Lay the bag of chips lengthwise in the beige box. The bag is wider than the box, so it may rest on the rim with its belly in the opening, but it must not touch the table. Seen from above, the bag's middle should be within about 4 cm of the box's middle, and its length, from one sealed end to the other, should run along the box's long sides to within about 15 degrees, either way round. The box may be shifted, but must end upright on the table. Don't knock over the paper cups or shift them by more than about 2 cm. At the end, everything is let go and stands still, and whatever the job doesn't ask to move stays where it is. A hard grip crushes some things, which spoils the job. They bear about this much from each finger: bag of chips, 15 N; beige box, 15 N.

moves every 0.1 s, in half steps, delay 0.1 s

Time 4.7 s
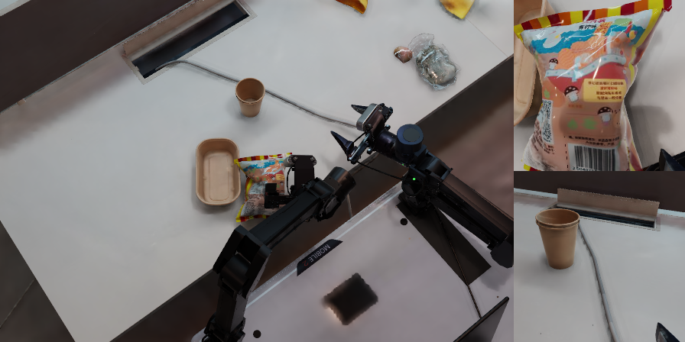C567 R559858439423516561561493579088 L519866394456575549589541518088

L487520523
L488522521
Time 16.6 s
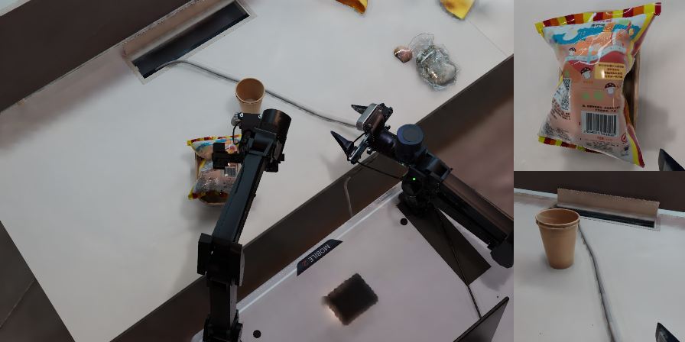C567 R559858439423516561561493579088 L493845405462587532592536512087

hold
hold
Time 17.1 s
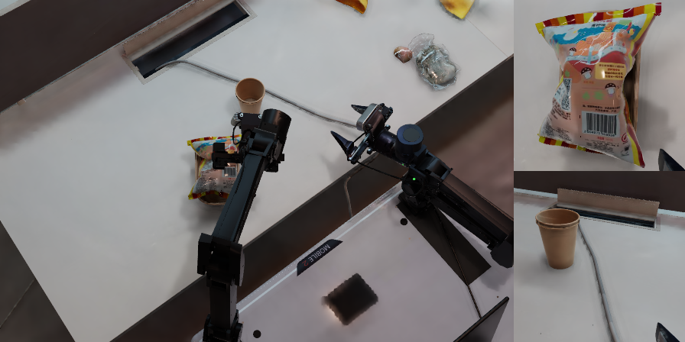C567 R559858439423516561561493579088 L493845405461587532592537512087

done
